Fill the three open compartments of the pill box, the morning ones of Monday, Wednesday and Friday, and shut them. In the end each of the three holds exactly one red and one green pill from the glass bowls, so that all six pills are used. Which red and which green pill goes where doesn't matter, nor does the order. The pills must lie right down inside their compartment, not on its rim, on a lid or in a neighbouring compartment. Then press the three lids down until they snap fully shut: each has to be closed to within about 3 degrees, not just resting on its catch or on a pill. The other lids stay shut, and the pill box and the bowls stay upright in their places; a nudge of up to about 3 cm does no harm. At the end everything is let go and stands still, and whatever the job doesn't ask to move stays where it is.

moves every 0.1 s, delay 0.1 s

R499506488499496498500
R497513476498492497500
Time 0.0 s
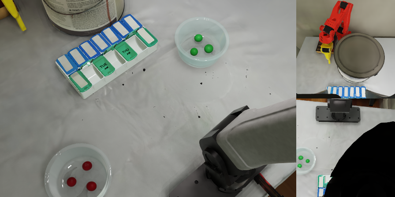C563 R476578349451566557576501564075

R496527453497485494488
R495541435495480490488
R495550423493476487489
R497552421493475485495
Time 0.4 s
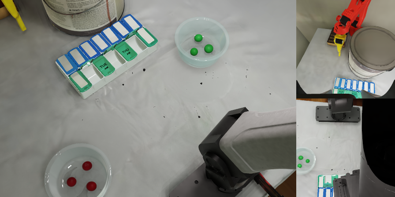C563 R473584335444568548565500576058

R500554421493476484487
R503555422493477483500
R504554424494478483486
R504554425494479484500
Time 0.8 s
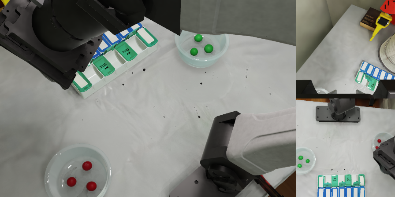C563 R469598308441577524536498593040

R504552432495482485488
R502552440496485486500
R501549462498492490495
R500546479499497495500
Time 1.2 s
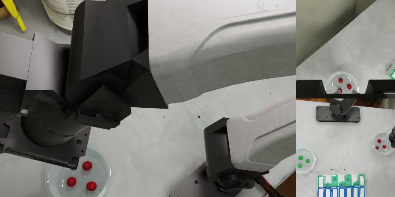C563 R469612284449586505510500599027

R500534494
R499524500
R498514501
R499510501
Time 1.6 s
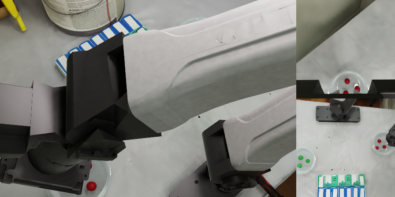C563 R469621281451587503509501600028

R503511501
R505511502501501496500
R507512502501501496500
R508512502501501496500
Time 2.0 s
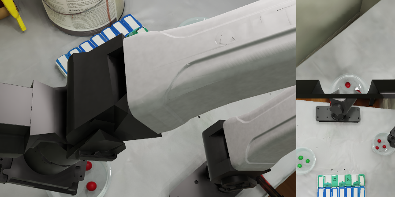C563 R467620280449586503509501600028

R507510502501501496500
R504506501
R502502500
hold
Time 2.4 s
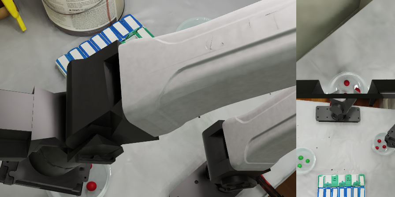C563 R469623281452587505510500600028

hold
hold
R500510500499500497500
R499521501499500493500
R499530501499500493500
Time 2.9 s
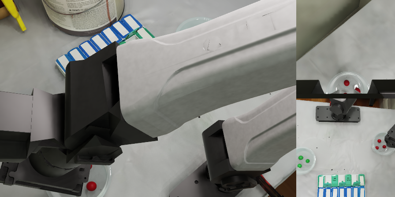C563 R469624281453588505510500600028

R498533500499499495500
R497525499
R492517499498499503500
R490509499498499505500
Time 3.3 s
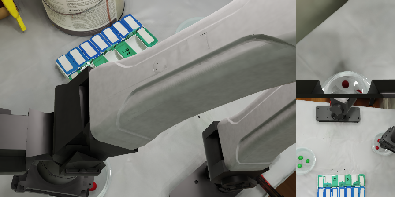C563 R471635281462592506510498599028

R490506499498499504500
R492503499498499503500
R494502499
R495500499
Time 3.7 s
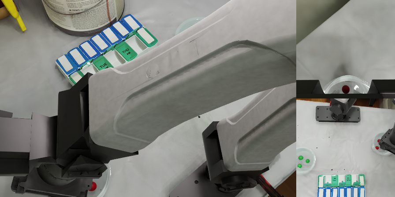C563 R469636281459591506510498599028

R497501499
R497503499
R498504499
R498504499499499501480
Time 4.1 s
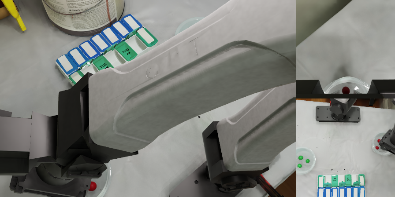C563 R469637281458591506511499599028

R499503499499499501480
R498502499499499501492
R499501499
hold
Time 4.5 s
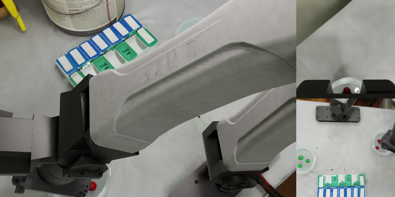C563 R469637281458590505511499599012

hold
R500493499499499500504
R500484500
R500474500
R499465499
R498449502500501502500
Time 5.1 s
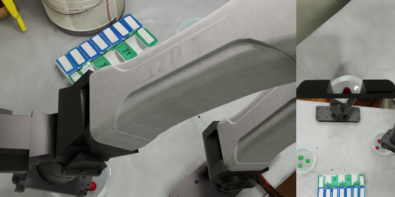C563 R469635281459591505510499599012

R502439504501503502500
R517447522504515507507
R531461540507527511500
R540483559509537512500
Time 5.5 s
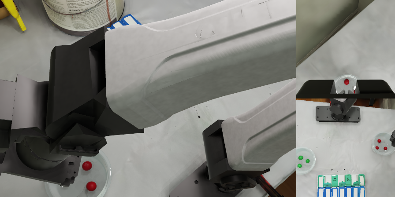C563 R467618283450586507516501599007

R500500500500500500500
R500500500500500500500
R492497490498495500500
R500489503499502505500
